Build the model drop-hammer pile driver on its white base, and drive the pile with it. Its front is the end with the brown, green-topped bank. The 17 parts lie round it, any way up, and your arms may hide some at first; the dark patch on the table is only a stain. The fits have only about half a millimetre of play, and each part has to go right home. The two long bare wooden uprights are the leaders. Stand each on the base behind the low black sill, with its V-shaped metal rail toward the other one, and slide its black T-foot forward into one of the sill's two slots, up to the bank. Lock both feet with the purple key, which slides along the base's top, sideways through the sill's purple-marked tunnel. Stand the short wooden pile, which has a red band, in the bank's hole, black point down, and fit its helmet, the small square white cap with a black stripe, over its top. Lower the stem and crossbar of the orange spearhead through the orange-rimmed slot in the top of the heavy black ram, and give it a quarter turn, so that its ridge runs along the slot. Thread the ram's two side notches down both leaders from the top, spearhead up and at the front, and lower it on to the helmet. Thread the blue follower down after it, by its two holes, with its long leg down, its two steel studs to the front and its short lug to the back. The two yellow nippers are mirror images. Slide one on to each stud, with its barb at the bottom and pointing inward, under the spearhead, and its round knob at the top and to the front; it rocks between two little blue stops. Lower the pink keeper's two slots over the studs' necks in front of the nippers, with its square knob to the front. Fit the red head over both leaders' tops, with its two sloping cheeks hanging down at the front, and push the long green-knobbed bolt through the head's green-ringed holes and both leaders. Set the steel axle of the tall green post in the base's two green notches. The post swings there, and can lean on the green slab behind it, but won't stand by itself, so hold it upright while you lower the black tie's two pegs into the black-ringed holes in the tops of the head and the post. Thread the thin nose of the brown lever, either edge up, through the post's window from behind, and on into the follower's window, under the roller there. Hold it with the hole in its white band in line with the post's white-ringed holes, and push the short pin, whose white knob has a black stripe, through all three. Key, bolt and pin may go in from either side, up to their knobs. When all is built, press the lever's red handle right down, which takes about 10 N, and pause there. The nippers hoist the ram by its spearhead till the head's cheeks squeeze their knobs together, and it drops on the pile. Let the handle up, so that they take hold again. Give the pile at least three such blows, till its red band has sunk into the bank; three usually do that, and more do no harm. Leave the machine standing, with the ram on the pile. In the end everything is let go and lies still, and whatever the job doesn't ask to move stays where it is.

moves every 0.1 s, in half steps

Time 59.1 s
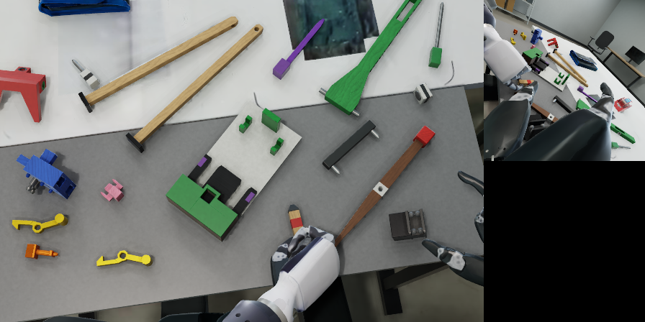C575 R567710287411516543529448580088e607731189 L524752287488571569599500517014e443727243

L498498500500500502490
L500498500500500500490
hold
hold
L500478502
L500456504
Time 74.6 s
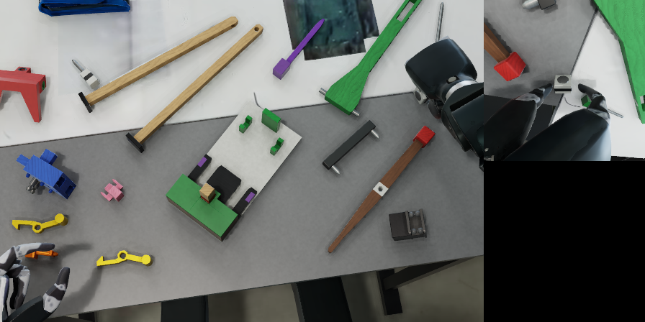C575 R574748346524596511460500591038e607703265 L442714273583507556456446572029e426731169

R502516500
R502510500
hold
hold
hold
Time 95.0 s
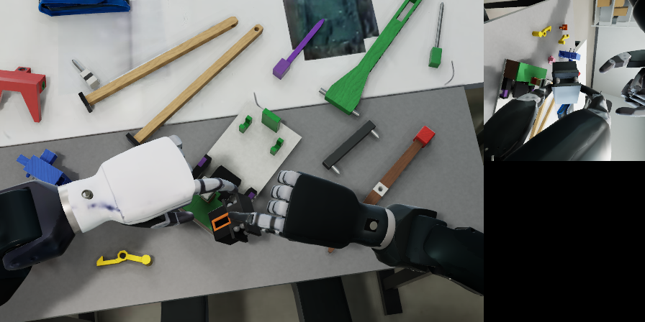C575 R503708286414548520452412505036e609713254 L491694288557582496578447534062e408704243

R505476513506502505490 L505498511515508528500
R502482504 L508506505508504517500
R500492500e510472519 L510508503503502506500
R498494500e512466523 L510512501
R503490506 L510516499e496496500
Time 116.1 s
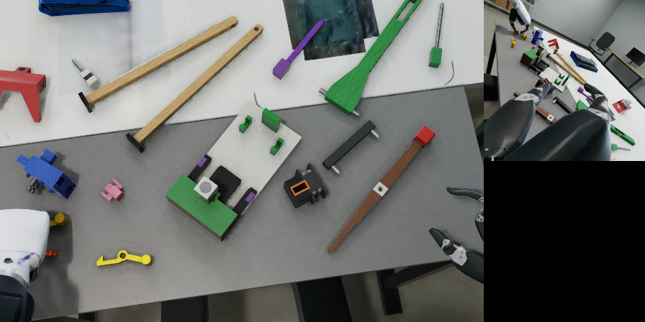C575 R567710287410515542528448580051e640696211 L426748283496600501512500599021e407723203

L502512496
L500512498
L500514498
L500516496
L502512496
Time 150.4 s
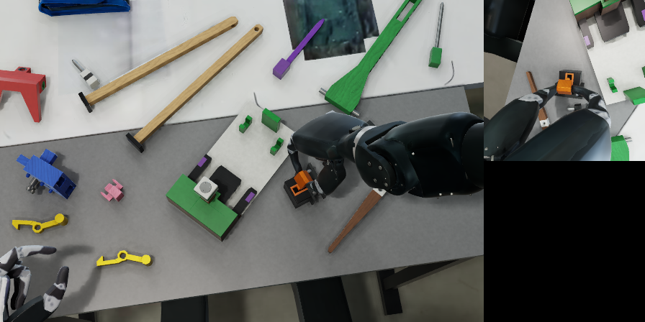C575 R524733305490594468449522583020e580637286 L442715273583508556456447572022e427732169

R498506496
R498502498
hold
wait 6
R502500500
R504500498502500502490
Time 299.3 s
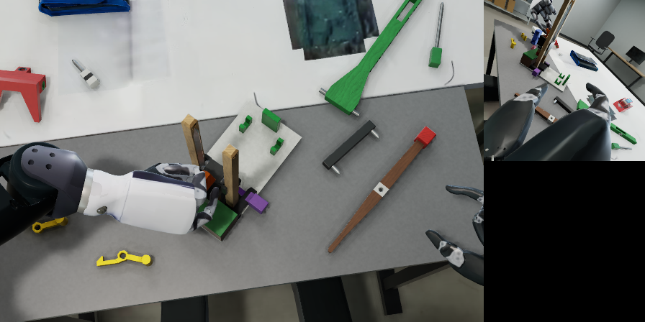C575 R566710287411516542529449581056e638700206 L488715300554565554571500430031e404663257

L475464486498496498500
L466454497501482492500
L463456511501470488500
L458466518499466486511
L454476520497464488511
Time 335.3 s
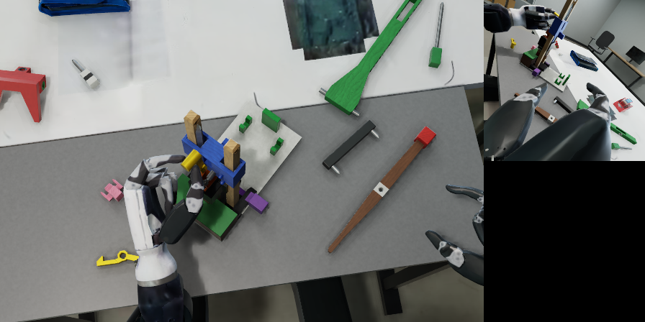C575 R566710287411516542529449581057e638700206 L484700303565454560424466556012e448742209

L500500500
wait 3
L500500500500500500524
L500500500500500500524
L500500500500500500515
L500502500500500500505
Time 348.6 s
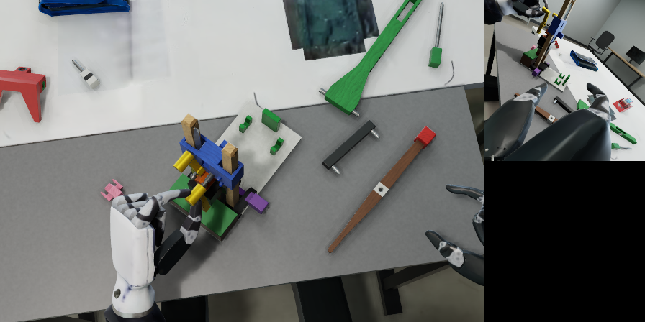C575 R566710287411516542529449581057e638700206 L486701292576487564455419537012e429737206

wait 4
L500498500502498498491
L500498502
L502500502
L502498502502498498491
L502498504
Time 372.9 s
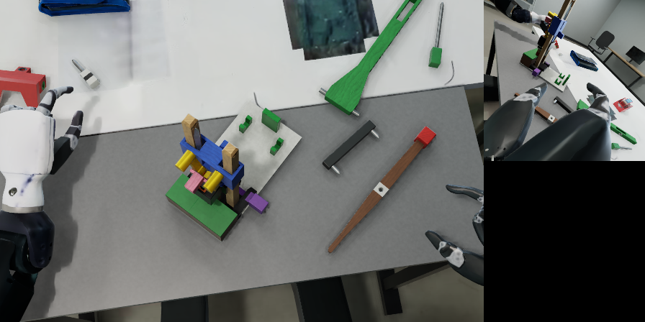C575 R566710287411516542529449581057e638700206 L440726332547545576488418556034e407717226

L443520525489490527500
L450516521492490521500
L444510521492490521500e495488510
L438516522490488525500e495486512
L444510519492488519500
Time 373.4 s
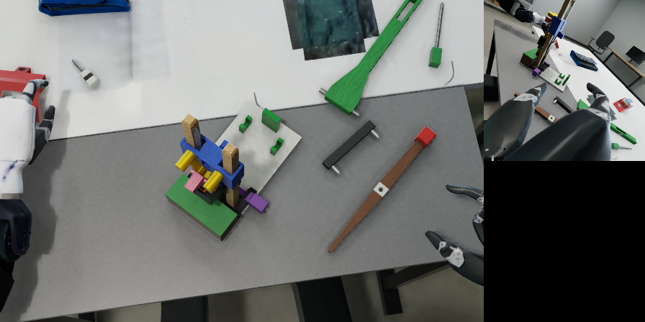C575 R566710287411516542529449581057e638700206 L427732337531559575499422562034e406713229

L444508519492488519500
L438512518490488521500
L438512516492488521500
L450510517494490518500
L462512517495494512500
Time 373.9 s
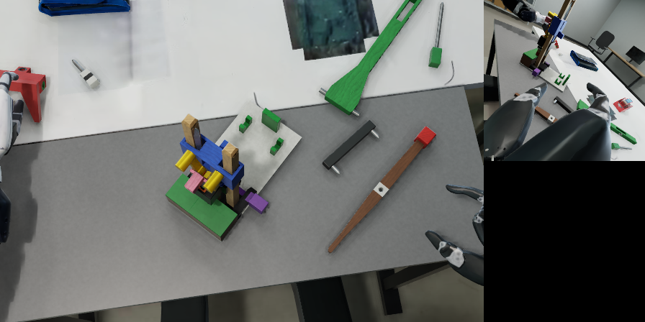C575 R566710287411516542529449581057e638700206 L415735340515567572506426567034e404710232

L470512515495494510500
L477510512495496508500e509504511
L487506509497498506500e509506507
L495506508
L499510508
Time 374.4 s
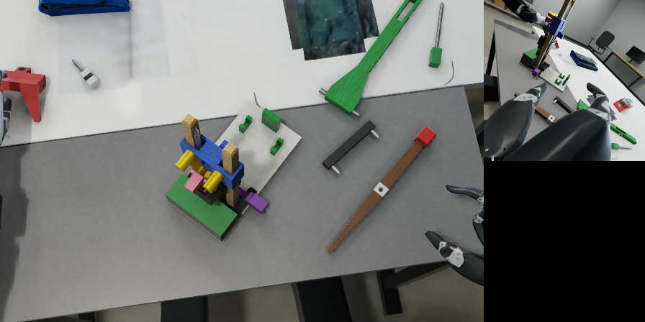C575 R566710287411516542529449581057e638700206 L410738342509570570508429570034e406709234

L501510512
L503510512
L503510512
L503506508
L501500506
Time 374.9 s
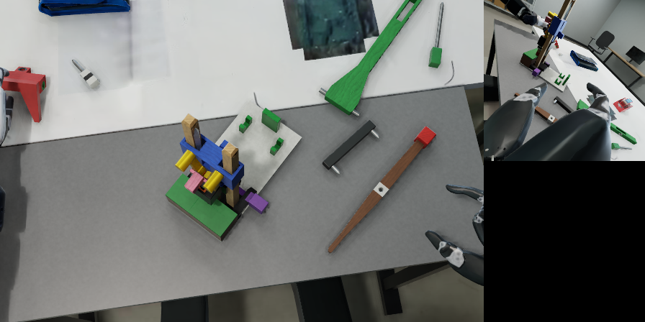C575 R566710287411516542529449581057e638700206 L410741344509570570508429570034e408710236

L502496504
hold
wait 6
L500506502
L501512506
L503512508
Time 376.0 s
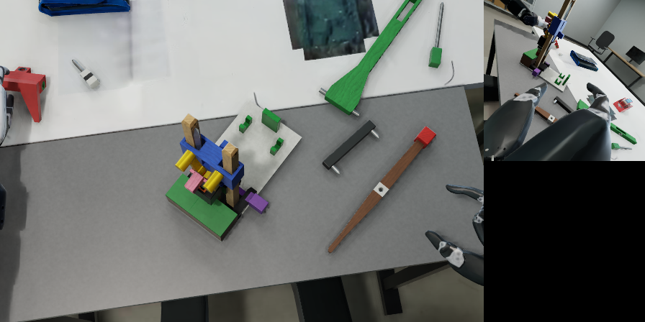C575 R566710287411516542529449581057e638700206 L410741345509570571508429570034e409710237

L505512509
L505512509
L505512509498498500500
L504506504
hold
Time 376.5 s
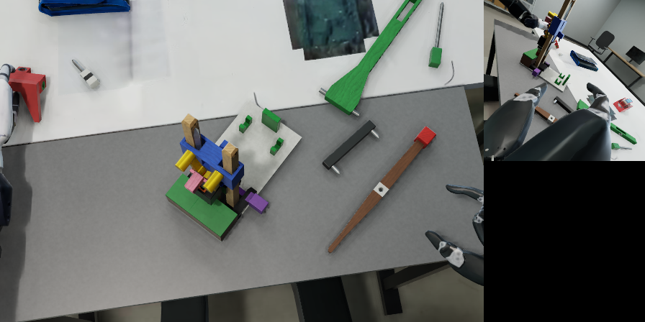C575 R566710287411516542529449581057e638700206 L411744346509570571507429570034e411711240

hold
hold
hold
hold
L498502500500500500464
L498502500500500500464
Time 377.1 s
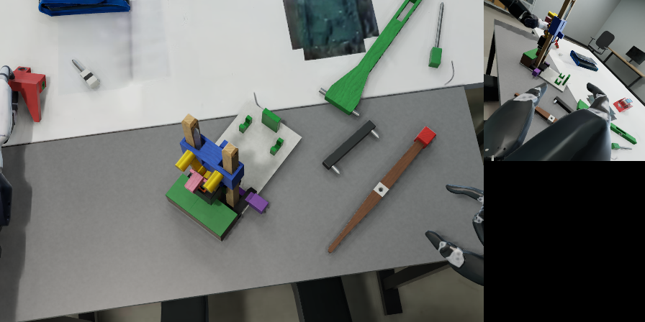C575 R566710287411516542529449581057e638700206 L411744346509570571507429570018e411711240

L500500500502500500486
L498500500502500500485
L500502500500500500485
hold
hold
L502476500
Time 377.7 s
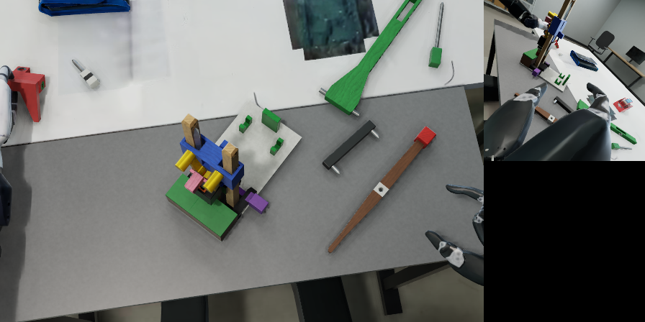C575 R566710287411516542529449581057e638700206 L410744346508570571507429570018e411711240

L504456500
L536438501504510496490
L558428501509514495490
L572442499511516493490
L575456497511514493490
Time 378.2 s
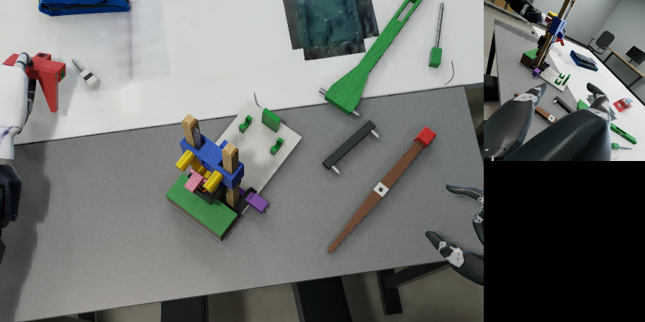C575 R566710287411516542529449581057e638700206 L423731347516567572513426566018e408709238

L569468494509512493490
L549480497505510494490
L549478493507510495490
L557470489509512493490e511518493
L567462488511514491490e515520493
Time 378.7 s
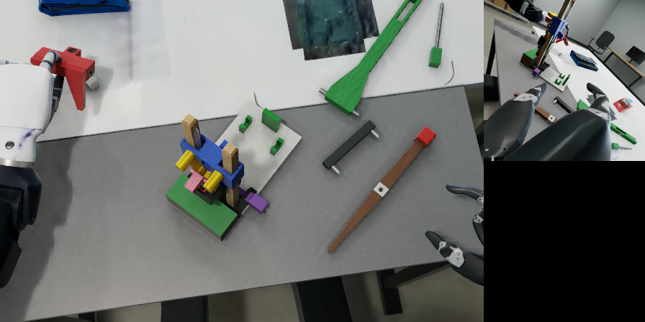C575 R566710287411516542529449581057e638700206 L436724345526561575515421560018e409711237

L547474492507508493490
L558462485509510491490
L574442477513514487490
L587422468518518484490
L584416462520518482490
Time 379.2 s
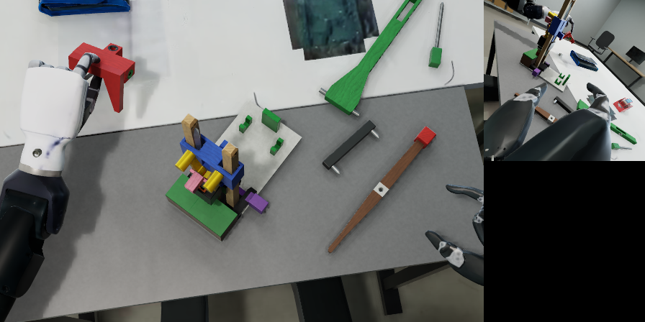C575 R566710287411516542529449581057e638700206 L451714341538553576514415551018e411714236

L573412455522516482490e517526486
L567412450520516482490e522530484
L556412443522514482490
L550410438524514484490
L538410433523510486490
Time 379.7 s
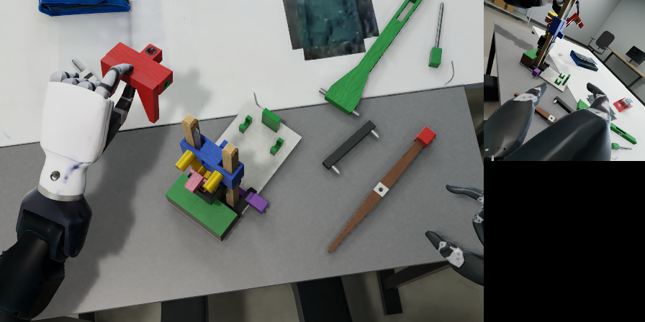C575 R566710287411516542529449581057e638700206 L467691327555530578507406532018e415719233

L531408431523508486490e522528480
L526424436521506490490e528532481
L523442444517506490490
L520464458513504493490
L517474467510502497490
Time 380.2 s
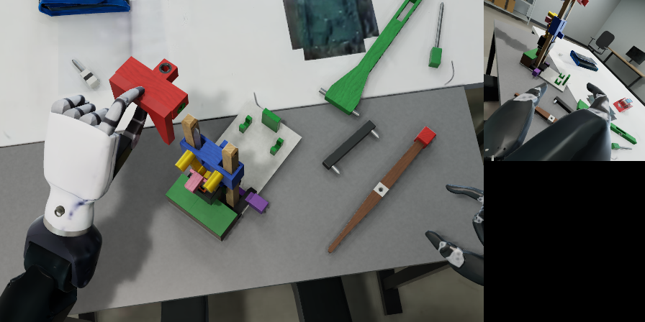C575 R566710287411516542529449581057e638700206 L473676315560515579502401517018e419724230

L519482474508502499490e537528489
L522484476508502499490e545532490
L533486471509502495490
L543488468510502497490
L549490466510502497490
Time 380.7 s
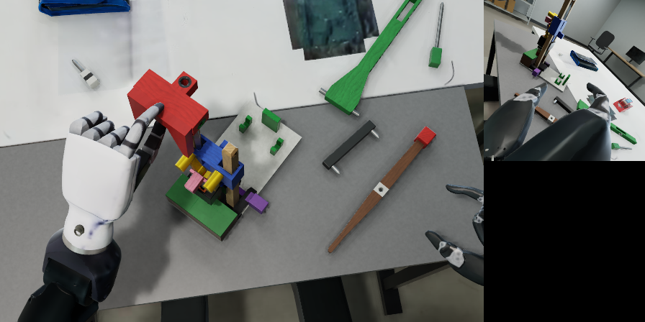C575 R566710287411516542529449581057e638700206 L479673309560509579502400509018e426729229

L545494468510502497490e557532487
L537494471508502497490e558530485
L528496477507502495490
L522496482504502496490
L515498487
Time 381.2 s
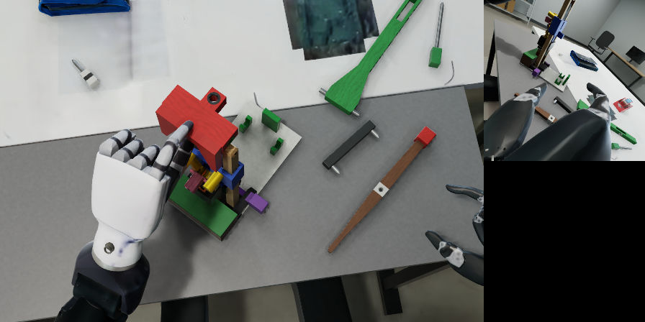C575 R566710287411516542529449581057e638700206 L487672304561503579501400503018e436734226

L509502491e521512488
L505510492e522512484
L502514496502500498490
L502516496
L502516496
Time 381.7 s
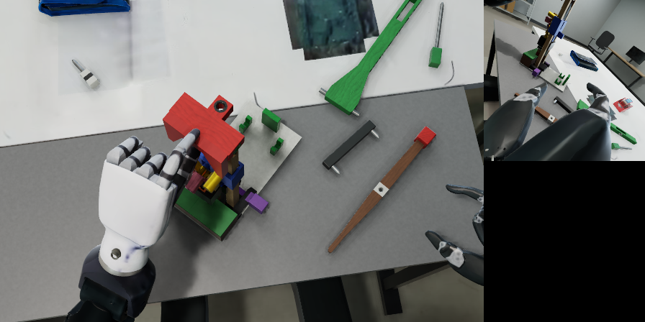C575 R566710287411516542529449581057e638700206 L489674302561501579501400501018e439736224

L502512496
L502506496
hold
hold
L502498496
L502498496
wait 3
L500500500500498498490
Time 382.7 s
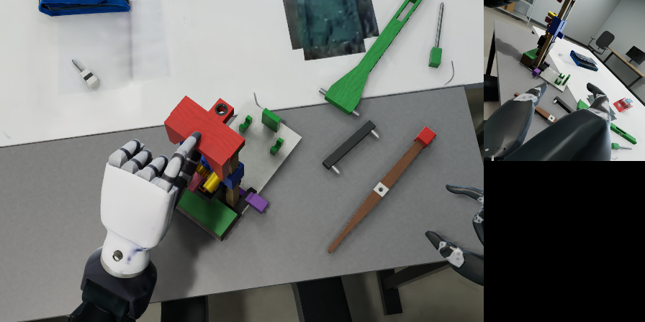C575 R566710287411516542529449581057e638700206 L489676302561501579501400501018e440737223

hold
L500504500
L500508500
L500510500
L500510500
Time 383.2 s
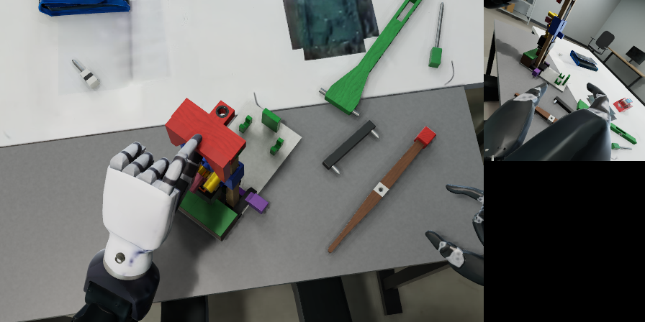C575 R566710287411516542529449581057e638700206 L489676302561500579500400501018e440737222

L500512500
L500514500
L500512500
L500512500
L500514500
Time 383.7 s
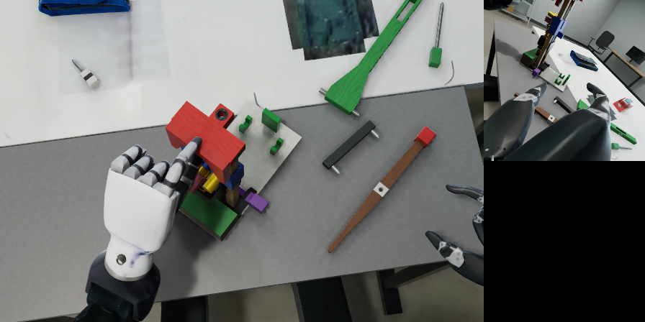C575 R566710287411516542529449581057e638700206 L489679302561500579499400501018e440738220

L500514502
L500514500
L500514500
L500512500
L500508500
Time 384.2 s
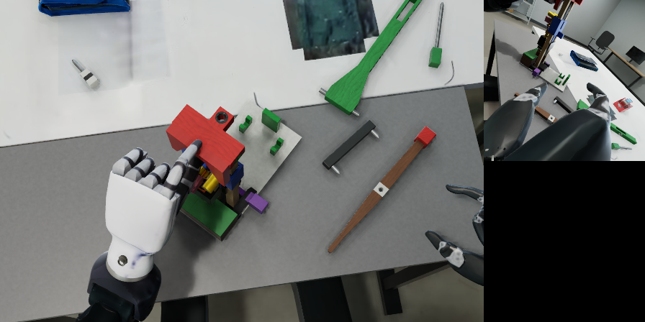C575 R566710287411516542529449581057e638700206 L489681302561500579499400500018e441738219

L500506500
L500506502
L502504502
L502504502
L500504502
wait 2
L500502500500498500525
L500502500500498500525
L500502500498500500516
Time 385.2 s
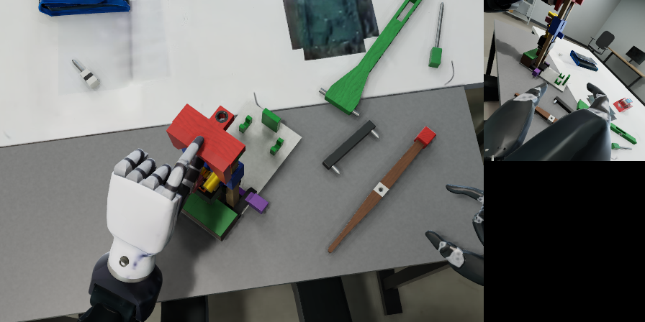C575 R566710287411516542529449581057e638700206 L489682302560500580500400500032e441738218

L500498500500500500505
L500496500
L500496500
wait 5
R496506504507498493469 L486500483
R489512509512496483469 L471502465
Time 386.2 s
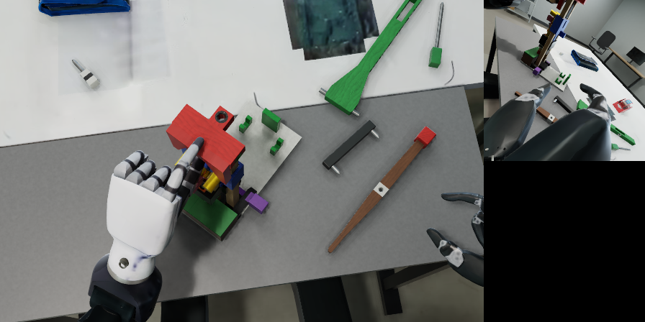C575 R566711287411518542526446580035e638701207 L489682300560500580500400500034e440739217

R486518517516496475489 L465516471492500497500
R484518521521494470500 L461528484484502495500
R486522523521496468500 L461540492479502492500
R486524525521496468500 L456546496475502492500
R487524527521498470500 L454556496471504489500
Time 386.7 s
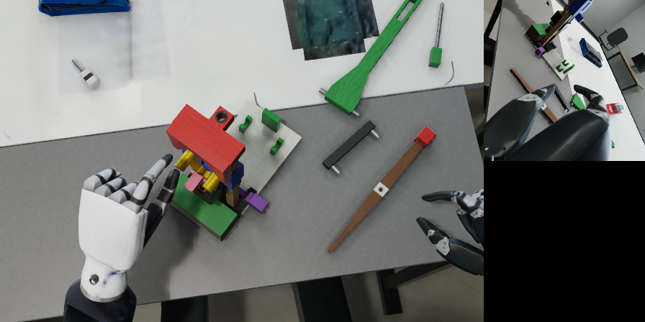C575 R562716291416534542505428569028e636703212 L479689297563508577492402516034e434739208

R489522529519498470500 L450560495469504487500
R494512522512498481500 L464546497479502492500
R496512524514500481500 L463546490479502490500
R496520526519500474500 L455552488471506483500
R496516522512500481500e501490532 L463544490477504490500
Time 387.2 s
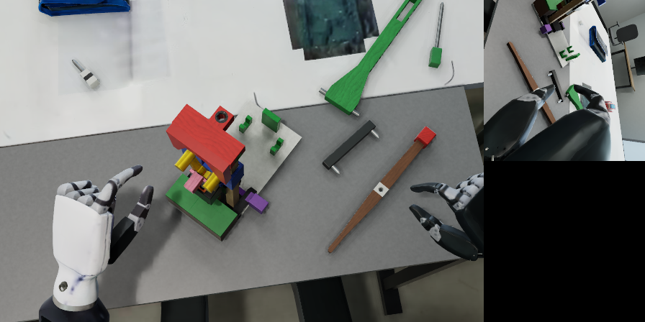C575 R561722295424546547489420559028e635704217 L470700296567516572481409537034e429737199

R498514526512500479500e503486536 L461542484479504490500
R501514534519500472500 L456546476475506484500
R505504533516502479500 L462540480481502490500
R503508530514502479500 L460538474479504488500
R503518534519500472500 L455540466476506480500
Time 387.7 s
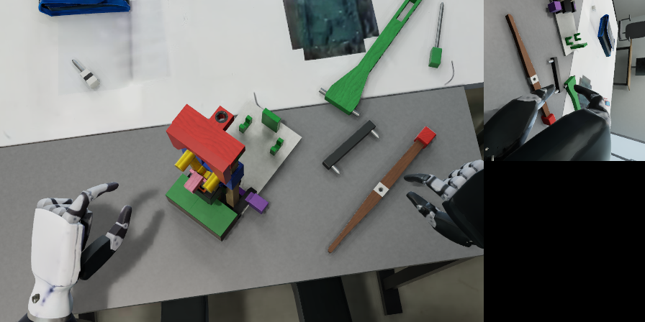C575 R561726301434554553472418549028e635703222 L461708291573517566471421554034e423734190

R503512528514502479500 L460534472483502488500
R505510533512502481500 L459530466483504486500
R505516535516502475500e495494530 L454528455480508478500
R505510531514502479500 L457524464483504486500
R507502535516502479500 L458522460483502486500
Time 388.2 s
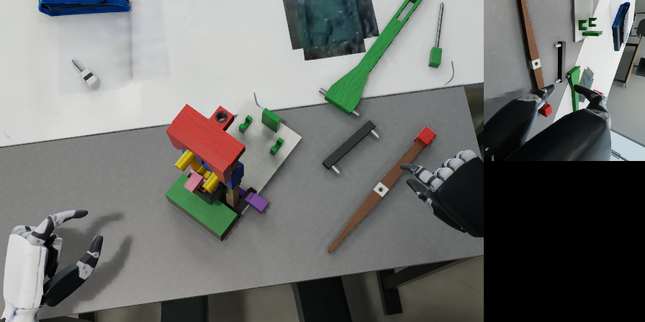C575 R562731307446559559456420541027e634702228 L451714283579515560462435566034e417729179

R510506543519504474500 L455512450484506478500
R511506537514504479500 L460512458487504485500
R509506537514504479500 L465510463491502489500
R512510545519506472500 L468502461491504485500
R515508554521506468500 L476504474493502491500
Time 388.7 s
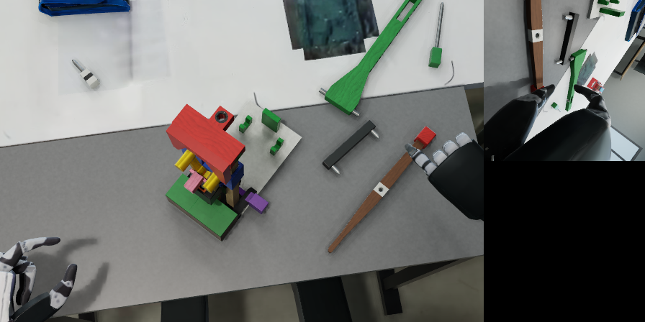C575 R565734315461561569441426532027e633702232 L444714275583507556456446572034e413723170

R517502556521506468500 L489506489
R519498558521506468500 L498502496
R518498560523506468500
R516500560523506468500
R517502558519506468500
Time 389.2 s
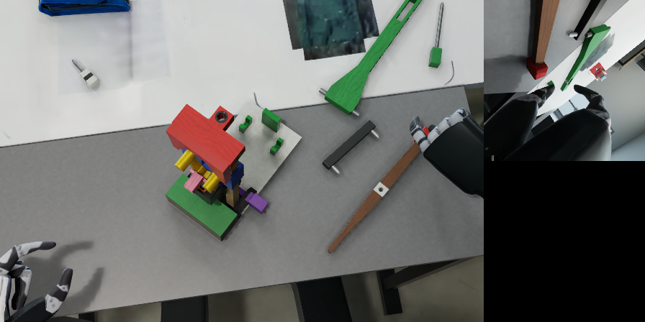C575 R571737328484556581420444523027e630701240 L442715273583508556456447573034e412722168

R513508555517506467500
R511510553517504465500e477512528
R507514551515504465500e475514528
R506522547511504467500
R505518549511502465500
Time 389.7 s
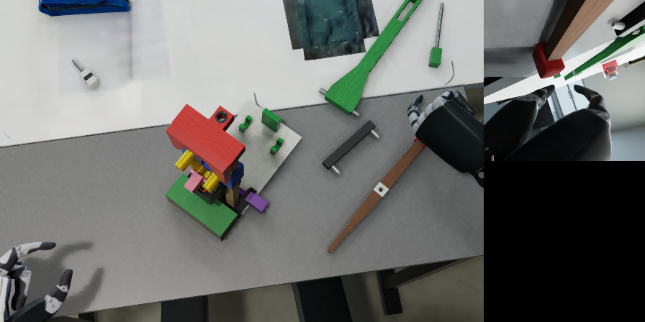C575 R575743339504547588407470520027e625702246 L442715273583508556456447573034e412722168

R507512551513502465500 Le510508499
R509504555515504465500 Le510508499
R509504555515504467500
R501496536510502483500e476510520
R497498532507500489500e476514516
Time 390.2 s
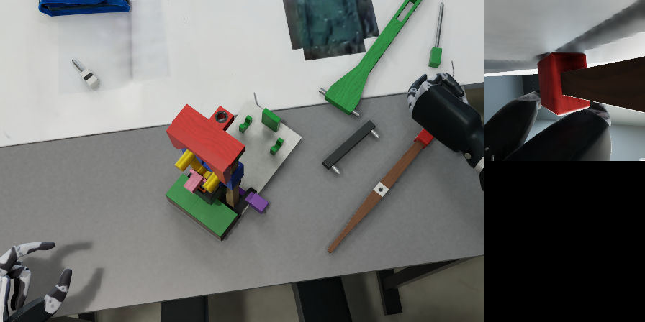C575 R579745350517535592402493521027e620703253 L442715273583508556456447573034e413722168

R499510528505500488500
R500518526503500488500
R496510522503500490500
R494502522
R494502520
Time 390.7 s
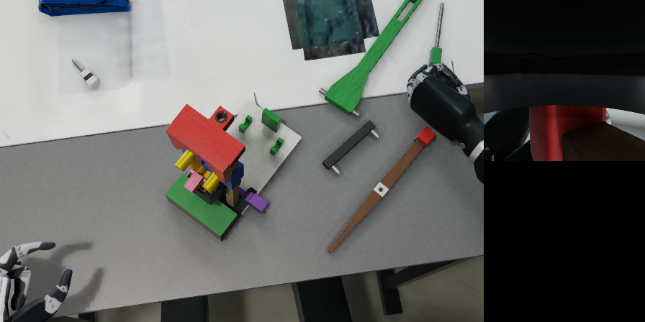C575 R580748355520532592402500521027e616704256 L442715273583508556456447573034e413723168

R497504516
R495506516
R497506516 Le510508499
R495504514 Le510508499
R493500507
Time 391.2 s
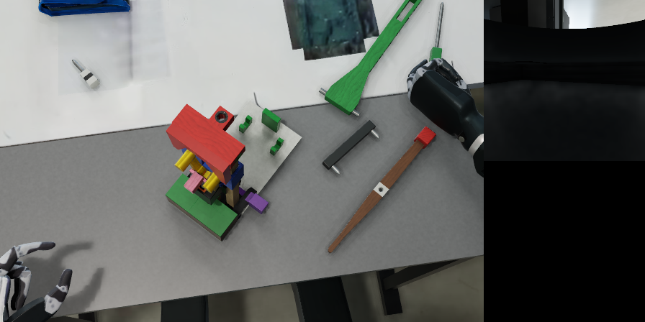C575 R581750357521532592402500522027e613705259 L442715273583508556456447573034e414723168

R494498503e494510497
R496496502e496508496
R496504498
R496506498
hold
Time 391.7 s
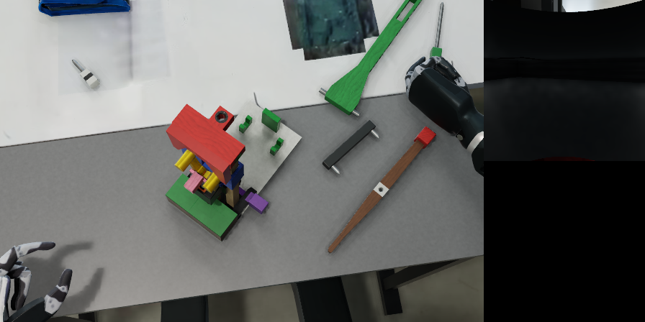C575 R580749358520531593402500521027e612706259 L442715273583508556456447573034e414723168

hold
hold
hold
hold
R502504504
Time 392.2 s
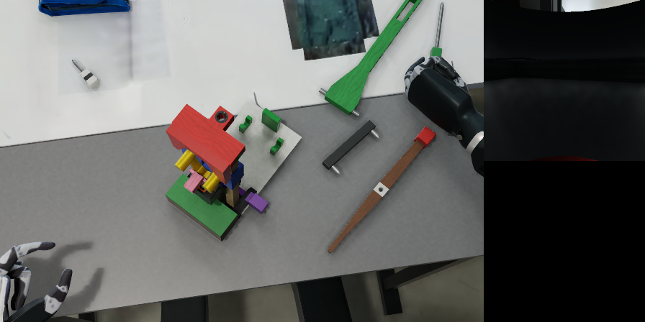C575 R580749358520531593402500521027e612706259 L442715273583508556456447573034e414723168

R503508508
R503506512
R501504514
R498500518
R498498516
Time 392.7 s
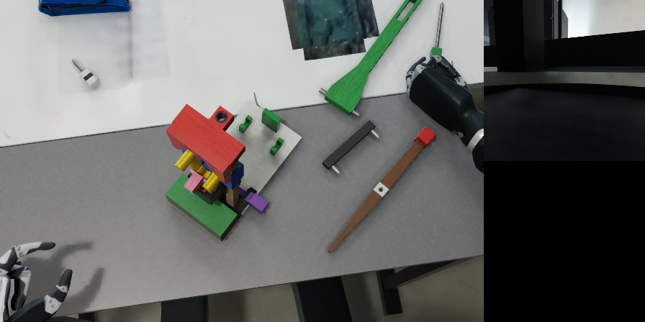C575 R581752360520533592402501521027e609707260 L442715273583508556456447573034e414723168

R497498510
R495496506
R498496504
R498496504
R500496504
